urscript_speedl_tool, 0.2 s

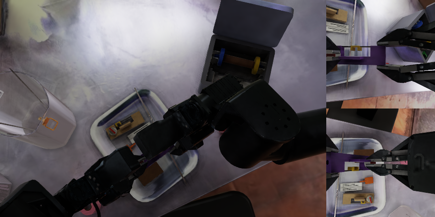R 18 825 96, -31 93 -21, -55 1 84, 30. L -53 863 49, 56 74 36, 55 -1 -84, 4. Camera 1006, 0 98 19, 100 0 0

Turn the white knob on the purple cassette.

speedl(in_tool([0.000, 0.002, 0.000, 0.00, 0.00, 0.00]), a=5) # right
rq_move(255) # right
speedl(in_tool([0.000, -0.001, 0.000, -0.04, -0.01, 1.53]), a=5) # left
rq_move(255) # left
